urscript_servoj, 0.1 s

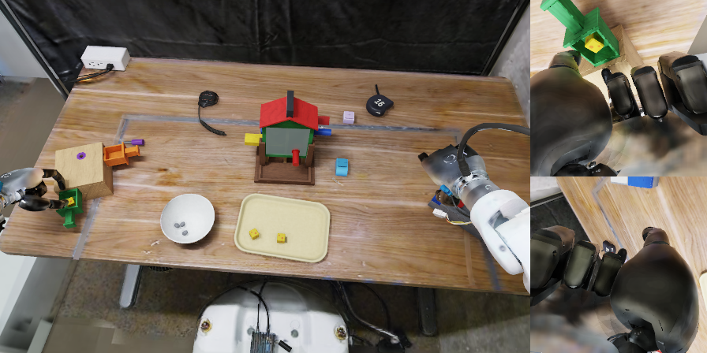R joints -106 -68 40 -148 -55 -12 42, 438 -325 239, 28 -22 -93, -96 -15 -26, 36, tips 3 -135 244, 3 -180 245, 13 -139 144, 30 -147 140, 45 -146 122. L joints 87 49 -34 -91 26 -18 -31, 447 541 94, 16 -30 -94, 88 48 -1, 34, tips -41 137 239, -41 179 239, -17 145 149, 0 151 138, 18 158 128. Camera 38 19 900, 52 2 -86, 4 -100 0
servoj([-1.8456, -1.1943, 0.6908, -2.5839, -0.9576, -0.2028, 0.7344]) # right
rq_move(159) # right
set_thumb([0.003, -0.135, 0.244]) # right
set_index([0.003, -0.180, 0.245]) # right
set_middle([0.013, -0.139, 0.144]) # right
set_ring([0.030, -0.147, 0.140]) # right
set_little([0.045, -0.146, 0.122]) # right
servoj([1.5108, 0.8530, -0.5895, -1.5807, 0.4515, -0.3126, -0.5497]) # left
rq_move(164) # left
set_thumb([-0.041, 0.137, 0.239]) # left
set_index([-0.041, 0.179, 0.239]) # left
set_middle([-0.017, 0.145, 0.149]) # left
set_ring([0.000, 0.151, 0.138]) # left
set_little([0.018, 0.158, 0.128]) # left

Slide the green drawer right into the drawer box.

rq_move(158) # right
servoj([1.5546, 0.8743, -0.6551, -1.6312, 0.4637, -0.3511, -0.5655]) # left
rq_move(157) # left
set_thumb([-0.041, 0.138, 0.239]) # left
